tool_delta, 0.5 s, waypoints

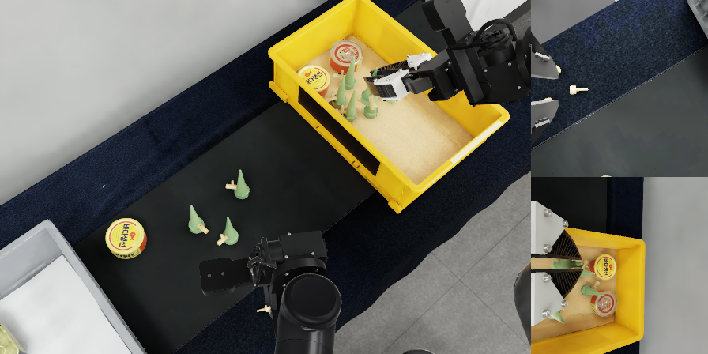R 203 923 674, -44 76 49, 76 2 65, 13. L 12 1045 288, -9 100 1, -15 -3 99, 25. Camera 1117, 0 89 45, 100 0 0

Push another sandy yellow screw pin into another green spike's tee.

R428515582500499500487 L500501521503500496499
